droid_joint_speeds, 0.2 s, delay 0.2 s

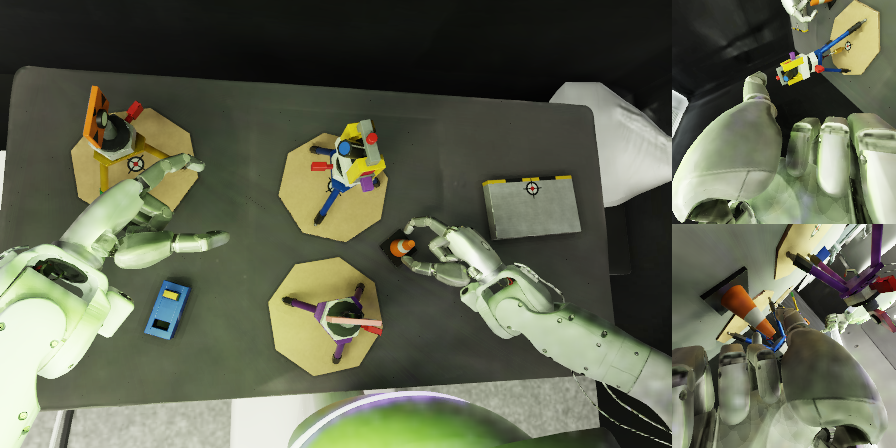R joints 41 -63 8 100 -72 -29 11, 387 -138 63, 18 80 -57, -97 25 4, 42, tips -54 -64 201, -51 -115 200, -29 -73 101, -9 -77 96, 11 -85 87. L joints 43 -83 44 112 -35 10 -12, 438 206 282, 3 -90 -43, 89 22 -40, 95, tips -59 43 197, -61 156 195, -23 80 98, -2 81 92, 15 86 84. Camera 324 163 857, 14 -20 -97, -11 -98 19

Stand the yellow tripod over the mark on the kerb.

[0.03, -0.16, 0.03, 0.15, 0.04, 0.05, -0.01, 0.52, 0.000, 0.000, 0.000, 0.000, 0.000, 0.000, 0.000, 0.000, 0.000, 0.000, 0.000, 0.000, 0.000, 0.000, 0.000, 0.00, 0.00, 0.00, 0.00, 0.00, 0.00, 0.00, 0.00, 0.000, 0.000, 0.000, 0.000, 0.000, 0.000, 0.000, 0.000, 0.000, 0.000, 0.000, 0.000, 0.000, 0.000, 0.000]
